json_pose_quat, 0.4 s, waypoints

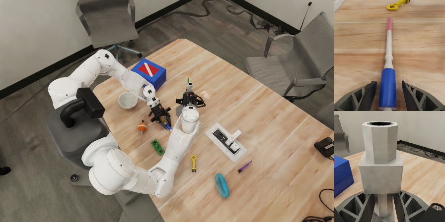R 549 12 218, 62 71 -34, 75 -66 0, 22. L 387 -1 11, 1 -80 -60, -100 -1 0, 31. Camera 44 -447 1146, 31 41 -86, 79 -61 0
{"right": {"position": [0.549, 0.012, 0.218], "rotation": [0.237, -0.746, -0.340, -0.521], "gripper": 0.022}, "left": {"position": [0.387, -0.001, 0.011], "rotation": [0.317, 0.636, -0.628, 0.318], "gripper": 0.031}}

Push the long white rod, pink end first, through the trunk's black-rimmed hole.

{"right": {"rotation": [0.238, -0.747, -0.340, -0.520], "gripper": 0.000}, "left": {"position": [0.387, -0.002, 0.016], "gripper": 0.000}}
